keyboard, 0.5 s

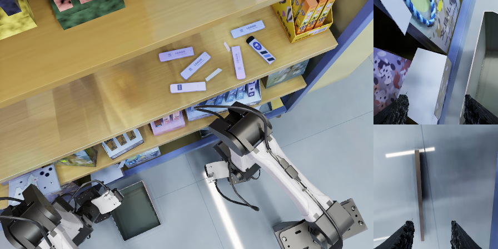R 150 1365 197, -7 99 13, -24 -14 96, 35. L -252 1287 114, 29 71 64, 57 41 -71, 50. Camera 1470, 0 97 25, 100 0 0

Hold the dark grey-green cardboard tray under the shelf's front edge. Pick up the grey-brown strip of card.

R> d1 f1 s1 x1 L> x1
